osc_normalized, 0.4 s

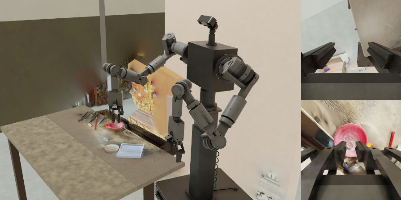R 533 -158 57, 0 0 -100, 92 -39 0, 23. L 395 466 103, 0 -3 -100, 0 -100 3, 74. Camera 941 1613 861, -32 -88 -34, -94 34 0

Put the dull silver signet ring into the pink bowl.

[-0.002, 0.001, -0.141, 0.000, 0.000, 0.000, 0.49, 0.000, 0.000, 0.000, 0.000, 0.000, 0.000, -1.00]
